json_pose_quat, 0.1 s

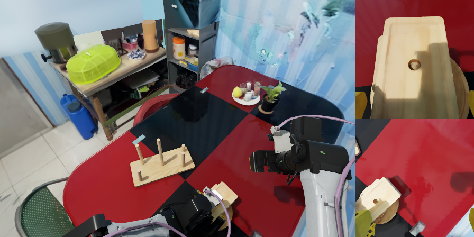R 273 -275 299, 46 2 -89, -1 -100 -2, 94. L 211 -93 86, 49 -59 -64, -76 -65 1, 94. Camera -49 4 852, 69 4 -72, 2 -100 -3
{"right": {"position": [0.273, -0.275, 0.299], "rotation": [0.011, -0.972, 0.007, -0.235], "gripper": 0.094}, "left": {"position": [0.211, -0.093, 0.086], "rotation": [0.181, 0.823, -0.378, 0.383], "gripper": 0.094}}

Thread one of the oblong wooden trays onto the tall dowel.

{"left": {"position": [0.212, -0.094, 0.084], "rotation": [0.175, 0.827, -0.381, 0.374]}}
